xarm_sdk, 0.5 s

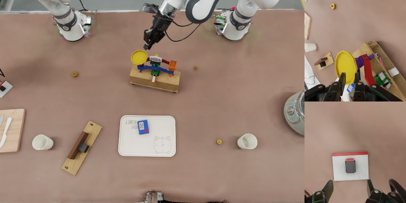R 413 -894 78, -1 0 -100, -81 58 0, 60. L 295 -21 264, 40 -49 -78, -48 61 -63, 17. Camera 852 20 1050, -33 -2 -94, -1 100 -2
right.set_servo_cartesian([412.8, -894.3, 77.6, 179.7, -0.3, -125.6])
right.set_gripper_position(601)
left.set_servo_cartesian([295.1, -20.9, 263.8, -140.9, 0.6, -141.4])
left.set_gripper_position(169)

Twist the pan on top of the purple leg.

right.set_servo_cartesian([412.7, -894.1, 77.5, 179.8, -0.2, -125.5])
right.set_gripper_position(603)
left.set_servo_cartesian([292.5, -18.5, 267.3, -141.3, -0.5, -139.5])
left.set_gripper_position(340)
